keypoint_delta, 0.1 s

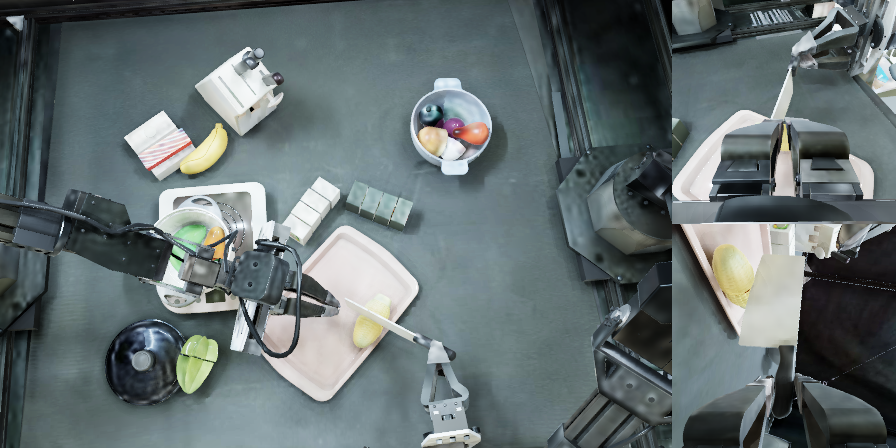R 121 704 47, -13 22 97, -18 -96 20, 15. L -9 680 99, 89 41 -19, -22 1 -98, 0. Camera 798, -1 96 29, 100 1 0

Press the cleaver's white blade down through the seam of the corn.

R499491498498489502503518497 L500500500500500500500500500
